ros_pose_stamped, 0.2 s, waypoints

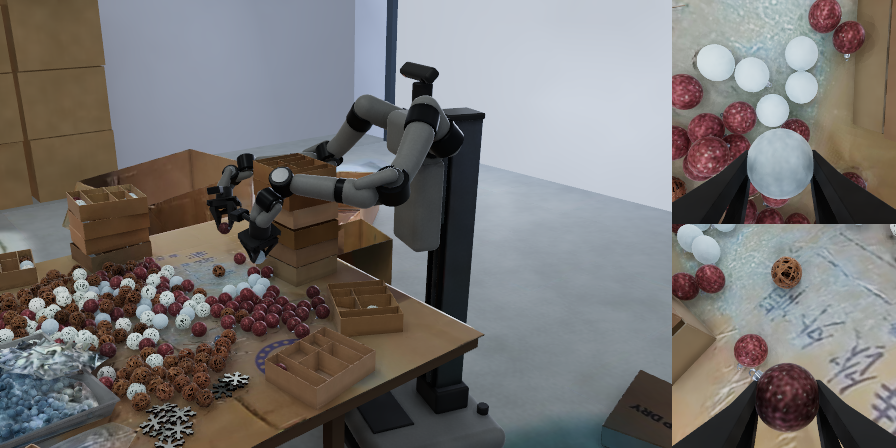R 541 -272 106, 17 69 -70, 89 -41 -18, 35. L 513 82 139, -3 -40 -92, -91 -37 19, 37. Camera 880 1696 833, -33 -88 -34, -94 35 0
right_pose: {position: {x: 0.5407, y: -0.2716, z: 0.1063}, orientation: {x: -0.794, y: -0.470, z: -0.269, w: 0.275}}
right_gripper: {position: 0.0353}
left_pose: {position: {x: 0.5129, y: 0.0819, z: 0.1386}, orientation: {x: 0.823, y: -0.531, z: 0.099, w: 0.178}}
left_gripper: {position: 0.0369}

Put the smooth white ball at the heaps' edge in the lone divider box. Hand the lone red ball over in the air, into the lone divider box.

right_pose: {position: {x: 0.5467, y: -0.2502, z: 0.1320}, orientation: {x: -0.788, y: -0.430, z: -0.288, w: 0.333}}
right_gripper: {position: 0.0239}
left_pose: {position: {x: 0.4633, y: 0.1264, z: 0.1502}, orientation: {x: 0.802, y: -0.575, z: 0.041, w: 0.158}}
left_gripper: {position: 0.0262}
